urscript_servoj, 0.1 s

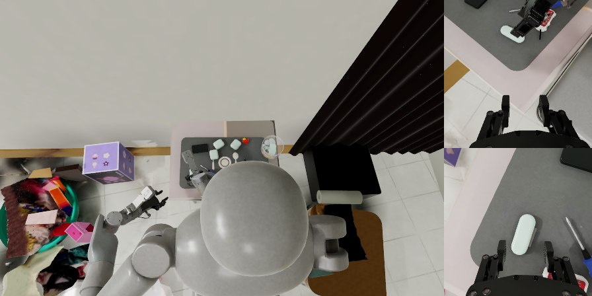R joints 17 -11 -63 -72 60 42 -56, 334 186 51, 42 25 -87, 40 -91 -7, 45. L joints 60 46 -25 -106 -20 -5 -47, 220 323 113, 50 -58 -64, -76 -65 0, 35. Camera 5 48 1263, 36 -1 -93, -4 -100 -1
servoj([0.2900, -0.1891, -1.0935, -1.2627, 1.0393, 0.7293, -0.9827]) # right
rq_move(88) # right
servoj([1.0515, 0.7947, -0.4430, -1.8419, -0.3553, -0.0929, -0.8207]) # left
rq_move(127) # left

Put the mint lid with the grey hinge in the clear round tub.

servoj([0.3126, -0.1898, -1.1159, -1.2291, 1.0620, 0.7008, -0.9717]) # right
rq_move(92) # right
